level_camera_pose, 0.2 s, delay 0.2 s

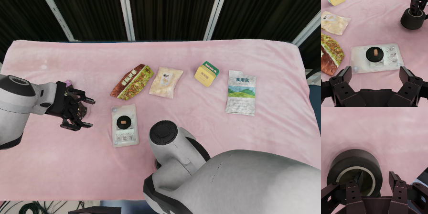R 56 811 84, 14 98 -14, 70 -20 -68, 45. L -248 729 264, 70 71 1, 1 -1 -100, 81. Camera 862, 1 93 37, 100 -1 0
R514703271514598486570480432045 L438682316570571501501499400081

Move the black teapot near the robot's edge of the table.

R513691272514598485570479432045 L438682316570571501501500400081
